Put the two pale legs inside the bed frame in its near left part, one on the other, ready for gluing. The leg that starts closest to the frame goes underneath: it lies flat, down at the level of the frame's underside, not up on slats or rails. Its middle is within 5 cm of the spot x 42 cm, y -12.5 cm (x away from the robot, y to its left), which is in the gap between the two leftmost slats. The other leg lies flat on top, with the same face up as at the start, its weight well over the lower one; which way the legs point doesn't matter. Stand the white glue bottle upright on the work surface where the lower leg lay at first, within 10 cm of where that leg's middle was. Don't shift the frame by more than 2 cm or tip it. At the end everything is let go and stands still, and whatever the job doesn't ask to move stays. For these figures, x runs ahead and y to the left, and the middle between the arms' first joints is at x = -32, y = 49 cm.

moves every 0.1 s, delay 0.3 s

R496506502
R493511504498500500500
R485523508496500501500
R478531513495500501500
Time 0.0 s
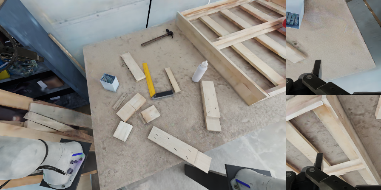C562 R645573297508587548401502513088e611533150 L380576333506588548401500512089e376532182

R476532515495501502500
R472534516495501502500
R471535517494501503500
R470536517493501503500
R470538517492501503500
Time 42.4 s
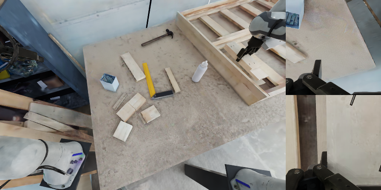C562 R672655396503599490406499466077e641571288 L380576333506588548401500512089e376532182

R509508498
R502499501
hold
R498499501
R498499501
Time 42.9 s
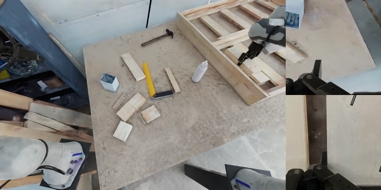C562 R678662393504599487406500466077e642573288 L380576333506588548401500512089e376532182

R497499501
R497499501
R497499501
R497499500
R498499499
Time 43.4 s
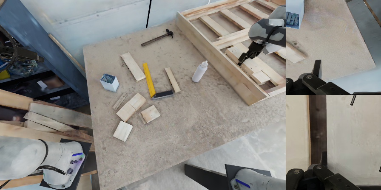C562 R678662393505599487406500466077e642574288 L380576333506588548401500512089e376532182

hold
hold
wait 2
R500499499499501500514
R500499499499501500511
R500499500500501500511
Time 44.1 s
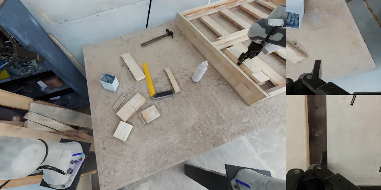C562 R677662394505599487406500466077e642574288 L380576333506588548401500512089e376532182

R500501501500501500508
R500504499
R499506498
R500506499
R500505500
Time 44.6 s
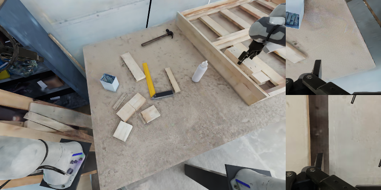C562 R677660394505599487406500466088e642574288 L380576333506588548401500512089e376532182

R500503501
hold
hold
R500482501
R500465500
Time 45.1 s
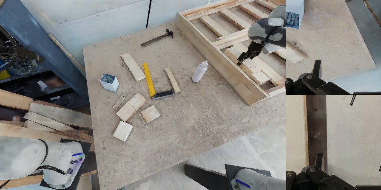C562 R677662393505599486406500466088e642575289 L380576333506588548401500512089e376532182

R499445499
R498430498
R490424493502498502500
R482424490504496503500e493426479
R468436482507492507500
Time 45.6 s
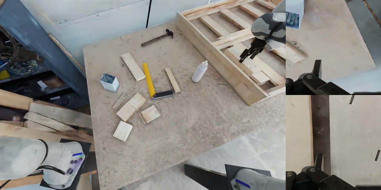C562 R678648395505599487406501467088e641569287 L380576333506588548401500512089e376532182

R469458478505492507500
R460466470507489509500
R455478465509487511500
R451484463511486512500
R451487459511487512500
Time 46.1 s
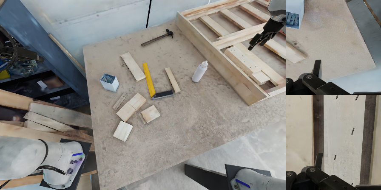C562 R669626395502600496408501461088e639550280 L380576333506588548401500512089e376532182

R451491456511487512500
R452494456512487511500
R453496457513487511500
R454498458513487510500
R455498458513487510500
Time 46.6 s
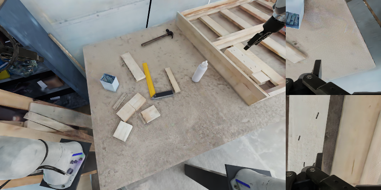C562 R654622388490599508414495448088e637532268 L380576333506588548401500512089e376532182

R456497459513488509500
R457497460514489509500
R458497460514489508500
R460498460514489508500
R461499461513490507500
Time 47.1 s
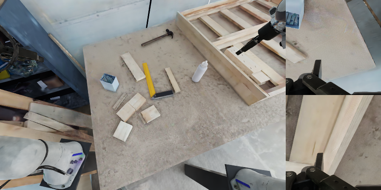C562 R633621379472594521426493433088e633520255 L380576333506588548401500512089e376532182

R463501463512491506500
R464502464512492505500
R464504467511494504500
R466507468509495502500
R470508470508497501500
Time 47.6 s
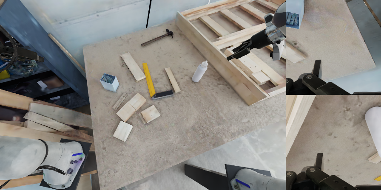C562 R615621371457586529437495423088e629514247 L380576333506588548401500512089e376532182

R481506474506498500500
R487509479504500499500
R492510484503501498500
R494512487503502498500
R494512488503502498500
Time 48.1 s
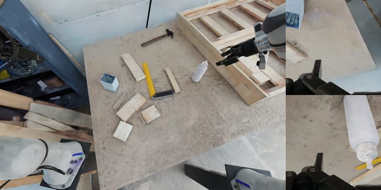C562 R602623366452582531441497419088e626512244 L380576333506588548401500512089e376532182

R496512489502502498500
R498512490502502497500
R500512492502502498500
R500512492502502498500
R500512493502502498500
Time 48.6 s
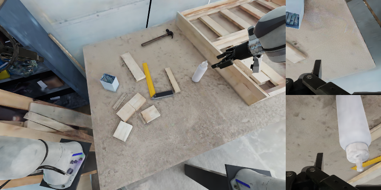C562 R597625365452582532442498419088e625512244 L380576333506588548401500512089e376532182

R501512493502502498500
R503510493502502498500
R505509492
R507508492
R508507492
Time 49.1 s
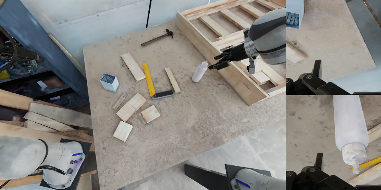C562 R594627365452582532442498419088e625513245 L380576333506588548401500512089e376532182

R508507492
R508506492
R507506492
R505502493
R503499495
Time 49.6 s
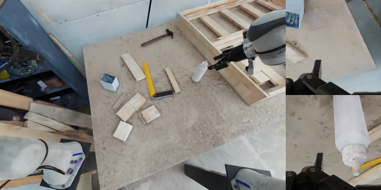C562 R595628365453582533441499420088e625513245 L380576333506588548401500512089e376532182

R502496497
R501495498
R501496499
R500497499
hold
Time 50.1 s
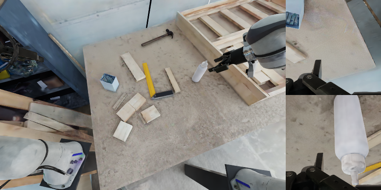C562 R596629363454582534440500420088e624513245 L380576333506588548401500512089e376532182

hold
hold
hold
hold
hold
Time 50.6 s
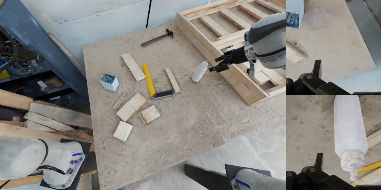C562 R596629363455582535440501420088e624512245 L380576333506588548401500512089e376532182

R495509504
R491517508
R485528513
R483535518
R486531519
R487529522
R489524522
R490521522
R492516519
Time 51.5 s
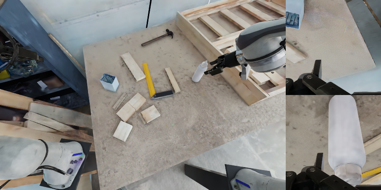C562 R591638364455583533440499420088e625516251 L380576333506588548401500512089e376532182

R492514518
R493512517
R493511516
R494511516
R494510515
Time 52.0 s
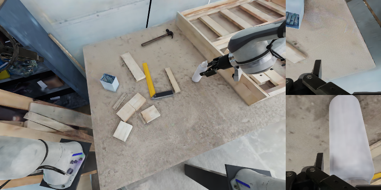C562 R588643366454583533440499420088e626519256 L380576333506588548401500512089e376532182

R495510514
R498506512
R500502511
R500500510502500500460
R500500510502500500460
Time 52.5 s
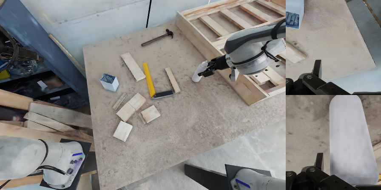C562 R587645367454583533440499420088e626520258 L380576333506588548401500512089e376532182

R500501509502500500460
R500501509502500500460
R500502508501500500460
R500502508501500500460
R499502507501499501460
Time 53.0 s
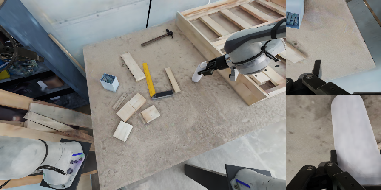C562 R587645368454583533440499420055e626521258 L380576333506588548401500512089e376532182

R499502506501499500460
R499502504
R500502502
hold
R501502499
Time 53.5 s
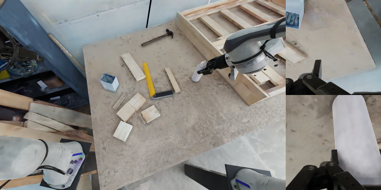C562 R587645370454582534440500420055e627521259 L380576333506588548401500512089e376532182

R501502498
R501502498
R501502498
R501502498
R501502498
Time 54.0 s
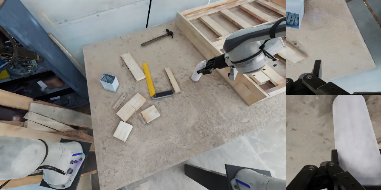C562 R587645370454582534440500420054e627522260 L380576333506588548401500512089e376532182

R501502498
R501502498
R501502498
R501495498
R501488498
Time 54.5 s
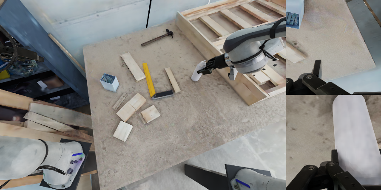C562 R587645370454582534441500419054e627521259 L380576333506588548401500512089e376532182

R502470496
R502453494499500501490
R505441477499496501490
R507432459499491501490
R509441445499489501490
R511454437500487500490
R510466436500488499490
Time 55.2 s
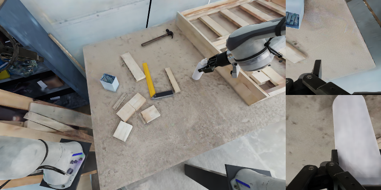C562 R587637369452582532445500417054e626518254 L380576333506588548401500512089e376532182

R507475438501488500490
R504478441501488502490
R503478444501488503490
R505479446502489503490
R505479447503489503490
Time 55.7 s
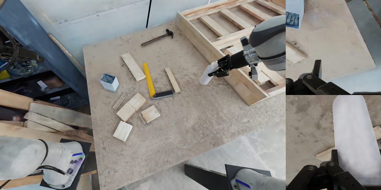C562 R592631347449584520462499407054e622510238 L380576333506588548401500512089e376532182

R505479448503489503490
R503486449503490503490
R503492452503491503490
R502497455503491504490
R500503467503494504490
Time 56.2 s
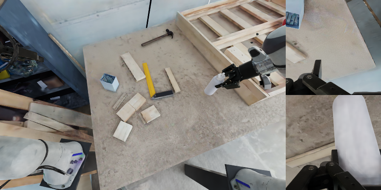C562 R596633328447584510478498402054e619507229 L380576333506588548401500512089e376532182

R498505479503497504490
R496504489503499504490
R495503497504501504490
R495502502504501504490
R495501504504502504490
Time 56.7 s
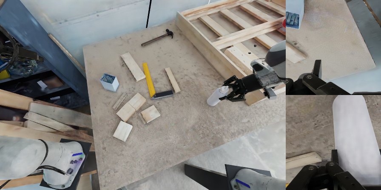C562 R598640316446584504487497401054e618507227 L380576333506588548401500512089e376532182

R494499505503502504490
R494496505503502504490
R494495506503502504490
R494494507503503503490
R494497506503502503490
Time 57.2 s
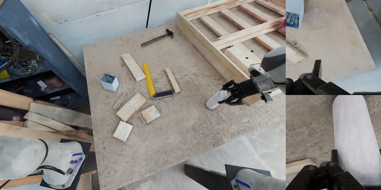C562 R599645315445584504489497401054e619507229 L380576333506588548401500512089e376532182

R494499506503502503490
R494499506503502503490
R494498506503503503490
R494498506503503503490
R495498506503502503490
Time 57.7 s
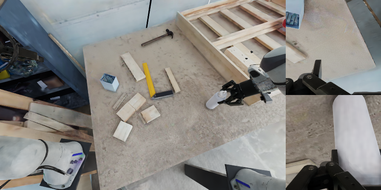C562 R598645315445584504489498401054e620507230 L380576333506588548401500512089e376532182

R495498505503502503490
R495498504502502502490
R495498504501502502490
R496498503
R496498503501502502534
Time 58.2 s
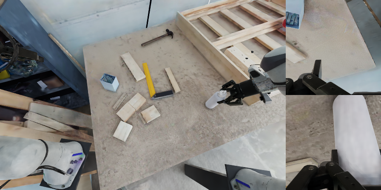C562 R598645316444583506488499401054e620507230 L380576333506588548401500512089e376532182

R496498503501502502534
R496498503501502502534
R495498503501502502527
R496496503501501502515
R498494503
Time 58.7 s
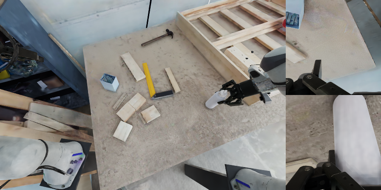C562 R598646316444583506487499401079e620507230 L380576333506588548401500512089e376532182

R499494502
R499494502
R499494501
R499495500
R500496499
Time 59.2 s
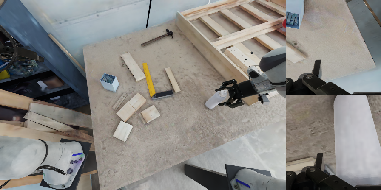C562 R597646316443582507487499401088e620508231 L380576333506588548401500512089e376532182

R500496498
R500497498
R506488497
R513480496
R525463494
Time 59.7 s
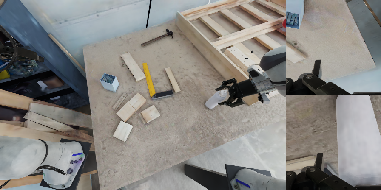C562 R597645317443582507487500401088e620507230 L380576333506588548401500512089e376532182

R536451492
R539440491499500497500
R539435491498501496500
R532433491497502496500
R528433491497502496500
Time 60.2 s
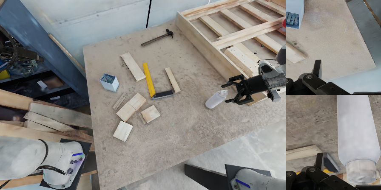C562 R603632317440580509488502401088e617506221 L380576333506588548401500512089e376532182

R520456493496502496500
R516479494496502496500
R512498495495501496500
R511509496494501496500
R511511497494501496500
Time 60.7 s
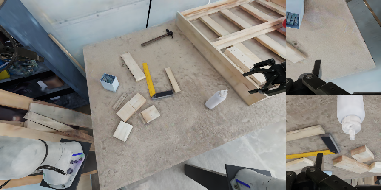C562 R610607315440579511487504401088e611506207 L380576333506588548401500512089e376532182

R511510497494502497500
R509509499496501498500
R506506501497501499500
R503504503
R501501504
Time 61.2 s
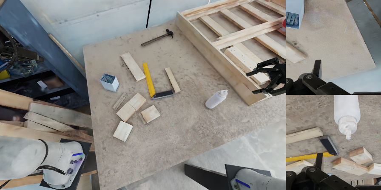C562 R612609313442581508487501401088e611506206 L380576333506588548401500512089e376532182

R499499504
R499499502
hold
hold
hold
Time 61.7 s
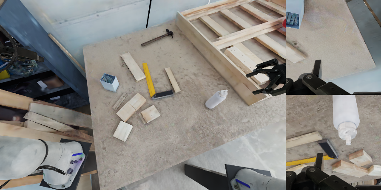C562 R613610314443582507486499401088e611505208 L380576333506588548401500512089e376532182

hold
hold
hold
hold
hold
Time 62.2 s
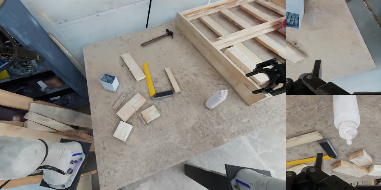C562 R613610315443582507487499401088e611505208 L380576333506588548401500512089e376532182

hold
hold
hold
hold
hold
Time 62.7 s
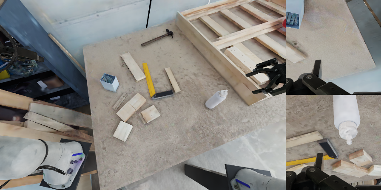C562 R613610315443582507487499401088e611505208 L380576333506588548401500512089e376532182

hold
